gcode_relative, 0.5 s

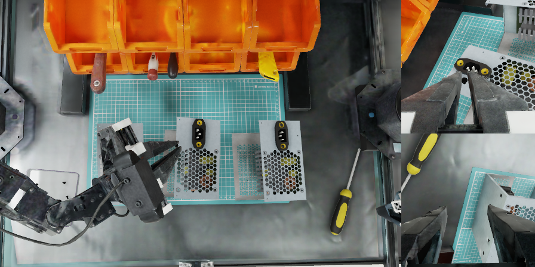R -193 -319 232, -15 34 -93, -25 90 37, 39. L -91 33 236, 49 -70 -53, -87 -40 -28, 5. Camera -161 1 806, 16 -2 -99, -2 -100 2

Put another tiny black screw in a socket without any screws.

T1 G91 G1 X0.0 Y0.0 Z0.0 A0.0 B0.0 C0.0 S39.6
T2 G91 G1 X24.0 Y-17.5 Z-26.1 A-1.3 B5.0 C2.4 S2.1
